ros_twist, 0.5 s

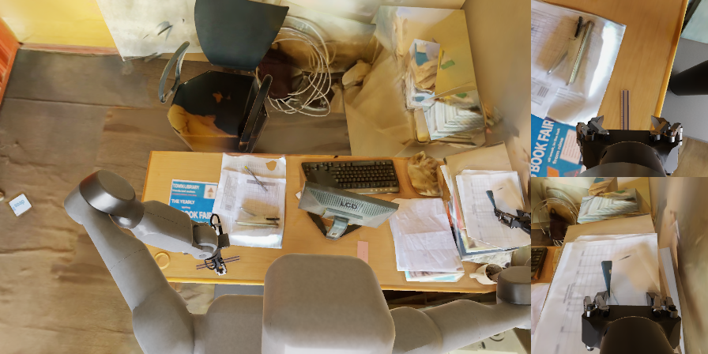R 456 -796 152, 65 9 -75, 6 -100 -7, 67. L 266 192 73, 4 -15 -99, -97 -26 0, 89. Camera 13 33 1465, 38 1 -93, 4 -100 0

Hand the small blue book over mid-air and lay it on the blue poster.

right_twist: {linear: {x: -0.042, y: 0.072, z: 0.084}, angular: {x: -0.01, y: 0.01, z: 0.10}}
right_gripper: {position: 0.026}
left_twist: {linear: {x: 0.000, y: 0.001, z: 0.000}, angular: {x: 0.00, y: 0.00, z: 0.00}}
left_gripper: {position: 0.089}
